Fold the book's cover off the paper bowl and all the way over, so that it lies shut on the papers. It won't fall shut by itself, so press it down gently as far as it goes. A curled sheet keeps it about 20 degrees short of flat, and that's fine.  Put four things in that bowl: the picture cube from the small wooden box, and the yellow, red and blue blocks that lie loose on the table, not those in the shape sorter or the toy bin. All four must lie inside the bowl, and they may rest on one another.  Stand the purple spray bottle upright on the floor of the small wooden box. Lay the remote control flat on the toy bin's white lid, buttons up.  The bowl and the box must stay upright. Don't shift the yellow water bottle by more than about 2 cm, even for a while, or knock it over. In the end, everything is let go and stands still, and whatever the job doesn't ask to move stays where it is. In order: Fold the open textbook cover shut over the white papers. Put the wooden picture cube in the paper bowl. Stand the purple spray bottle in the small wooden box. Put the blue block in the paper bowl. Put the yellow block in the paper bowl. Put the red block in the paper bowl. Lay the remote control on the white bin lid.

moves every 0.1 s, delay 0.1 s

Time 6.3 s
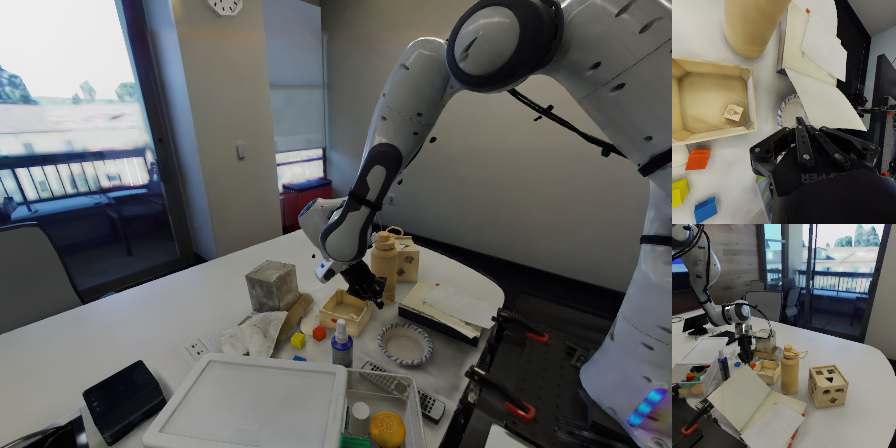C520 R533622416552585507577456454000e562475367

R582459506522532523500
R582471510517534525500
R580479514514535526500
R573490520510537526500
R566498526507538526500
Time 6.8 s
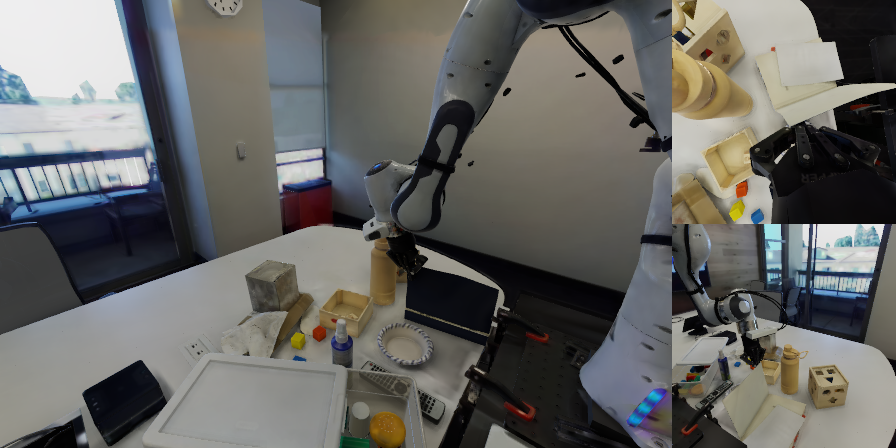C520 R558609429532594515561492421001e582457364

R556509530503540525500
R547516535501540524500
R537525534498537520500
R530533533497535517500
R519535529497531514500
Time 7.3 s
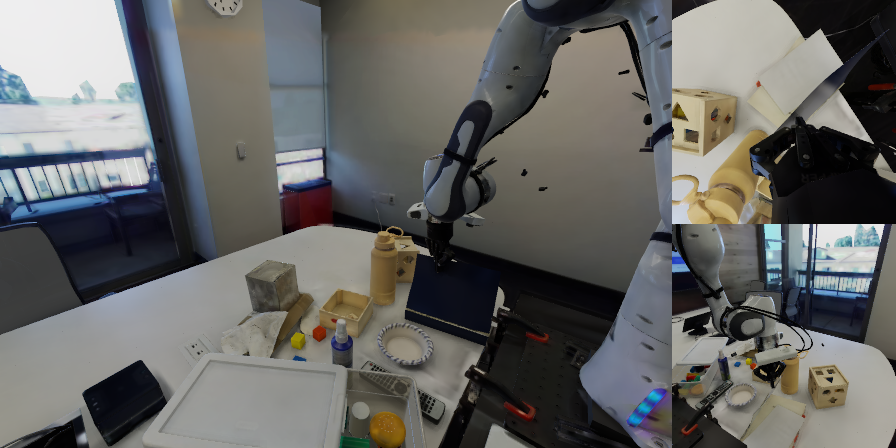C520 R580613442512599505517503401001e595457375

R510535524497527511500
R503530517499520508500
R499525513500514506500
R497522510501509504500
R498520509501506503500
